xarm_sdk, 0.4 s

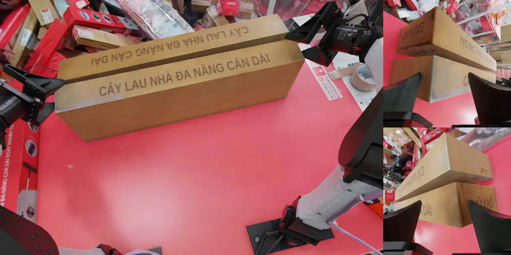R 437 -359 206, 83 37 -42, -10 -64 -76, 87. L 432 293 213, 84 -38 -40, 8 -63 77, 87. Camera 5 -4 701, 45 -4 -89, -21 -98 -6
right.set_servo_cartesian([437.2, -359.3, 205.8, -118.5, -29.6, -51.3])
right.set_gripper_position(850)
left.set_servo_cartesian([432.2, 292.8, 213.1, 117.5, -29.8, 51.3])
left.set_gripper_position(850)

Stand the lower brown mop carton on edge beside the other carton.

right.set_servo_cartesian([437.2, -387.6, 206.5, -118.9, -27.0, -51.6])
left.set_servo_cartesian([430.7, 324.0, 206.6, 118.9, -27.0, 51.0])
